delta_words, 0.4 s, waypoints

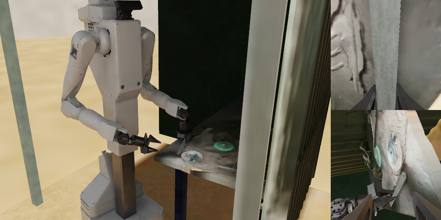R -45 786 1532, 93 34 15, -33 94 -6, 50. L 124 872 1760, -1 100 0, -96 -1 29, 25. Base. Head 0 56. Camera 891, 0 34 94, 100 0 0

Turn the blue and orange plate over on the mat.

R left 5 down 1 near 8 tipaway 0 open 1 L right 15 up 61 near 2 tipnear 3 cw 4 tipright 10 close 25 B500500500
